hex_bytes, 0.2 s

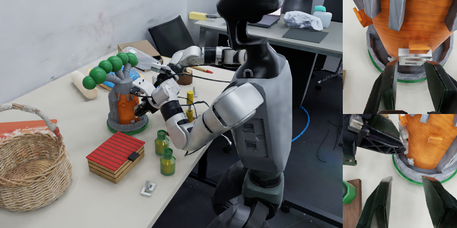R -55 515 894, -56 59 -59, -67 10 73, 32. L -107 535 834, -61 71 36, 49 -1 87, 28. Camera 609, 0 55 84, 100 -1 0

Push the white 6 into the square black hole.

8008008008008008009957FD8017FE800800800FFF
